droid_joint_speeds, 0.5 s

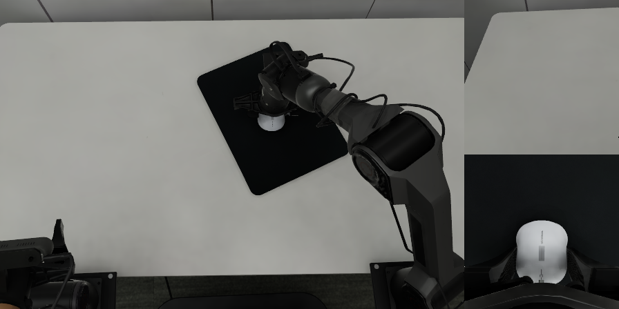R joints 33 128 -87 -7 48 37, 384 -77 33, 14 -1 -99, -1 100 -1, 59. L joints -1 0 -29 7 65 0, 99 333 271, 86 12 -50, 7 -99 -11, 100. Camera -11 24 943, 31 -1 -95, -4 -100 0

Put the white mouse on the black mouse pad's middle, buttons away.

[0.00, 0.00, -0.01, 0.00, 0.00, 0.00, 0.47, 0.00, 0.00, 0.00, 0.00, 0.00, 0.00, 0.00]
